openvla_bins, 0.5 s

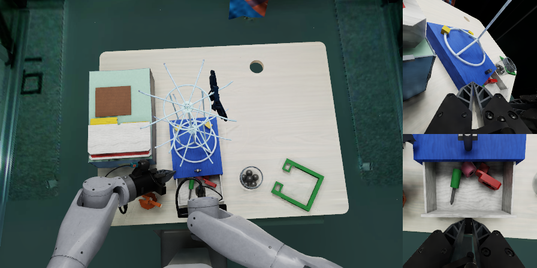R 0 233 1115, -1 12 99, 100 -9 2, 10. L -88 125 1113, 74 -21 64, 67 33 -66, 0. Camera 1163, 0 -23 -97

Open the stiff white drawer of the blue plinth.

129 135 126 128 128 128 0 128 128 128 128 128 128 0
